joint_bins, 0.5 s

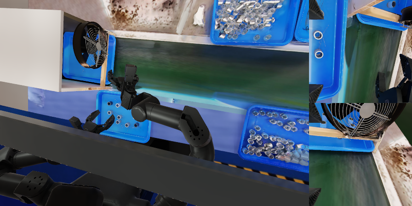R joints 110 -149 -80 -107 -135 -20 -38, 486 90 128, 50 51 -70, -7 -78 -62, 108. L joints -34 90 -86 -158 89 -3 52, 264 158 165, 58 -27 -77, -10 -96 26, 108. Camera 453 -329 977, -15 26 -95, 2 -96 -27

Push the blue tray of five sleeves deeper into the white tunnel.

128 130 127 124 127 125 124 255 128 128 128 128 128 128 128 255
